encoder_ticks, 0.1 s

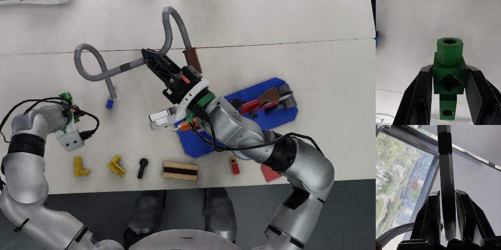R joints -91 -47 55 -9 -30 14 23, 370 68 357, 67 74 2, -36 30 88, 12. L joints -96 71 -118 35 37 -46 -17, 323 313 53, 28 10 -95, -39 92 -1, 26. Camera 176 -7 862, 15 2 -99, 3 -100 -1
1012,1517,2677,1947,1705,2203,2306,12,955,2860,707,2451,2469,1524,1859,26

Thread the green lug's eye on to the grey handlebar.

1008,1520,2673,1947,1702,2202,2303,0,955,2860,707,2451,2469,1524,1859,0
